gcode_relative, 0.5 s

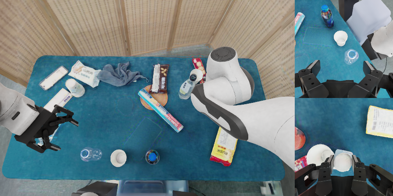R 545 -281 139, -5 -30 -95, -99 17 0, 35. L 288 289 295, -21 -45 -87, -91 42 0, 85. Camera 244 13 849, 36 3 -93, 11 -99 1

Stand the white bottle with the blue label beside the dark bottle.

T1 G91 G1 X0.1 Y-0.4 Z45.2 A0.0 B0.1 C0.0 S0.2
T2 G91 G1 X-0.3 Y0.5 Z0.1 A0.0 B0.0 C0.0 S85.0
